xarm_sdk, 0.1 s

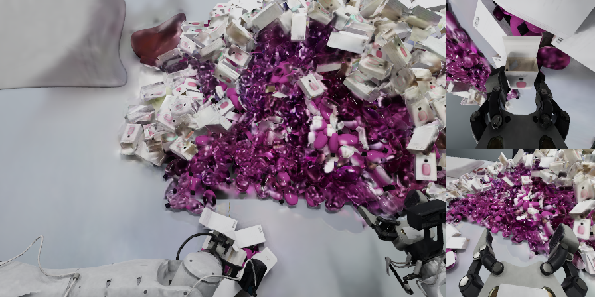R 356 -351 210, 93 25 -26, 26 -96 3, 120. L 260 28 55, 35 -18 -92, -81 43 -39, 51. Camera 196 16 805, 43 0 -90, 0 -100 0
right.set_servo_cartesian([356.5, -350.6, 210.5, 172.9, -74.9, 22.1])
right.set_gripper_position(850)
left.set_servo_cartesian([260.5, 27.6, 55.0, -156.9, 0.0, -117.6])
left.set_gripper_position(360)

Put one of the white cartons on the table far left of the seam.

right.set_gripper_position(823)
left.set_servo_cartesian([260.6, 27.6, 55.0, -156.9, 0.0, -117.6])
left.set_gripper_position(338)
